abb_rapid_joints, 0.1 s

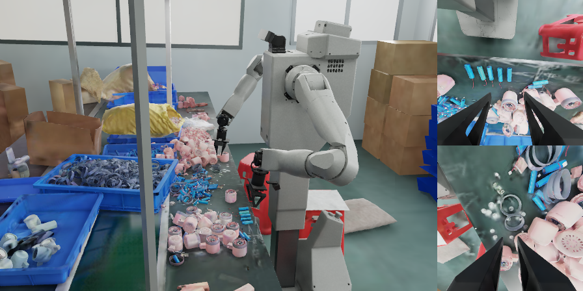R joints 16 -91 32 117 -16 -32 27, 308 -438 100, 11 4 -99, 96 -25 10, 25. L joints -2 68 -54 -136 -73 -17 70, 225 215 113, 16 0 -99, -6 100 -1, 59. Camera 546 1735 947, -10 -93 -34, -99 11 0
T_ROB_R: MoveAbsJ [16.4,-91.2,32.1,117.4,-16.1,-32.5,27.1], vmax, fine, tool0;
T_ROB_R: g_MoveTo 25.4;
T_ROB_L: MoveAbsJ [-2.2,68.5,-53.5,-136.2,-72.7,-17.3,69.5], vmax, fine, tool0;
T_ROB_L: g_MoveTo 59.2;

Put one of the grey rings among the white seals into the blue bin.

T_ROB_R: MoveAbsJ [16.8,-89.6,32.8,116.0,-20.6,-34.0,24.0], vmax, fine, tool0;
T_ROB_R: g_MoveTo 27.1;
T_ROB_L: g_MoveTo 59.8;
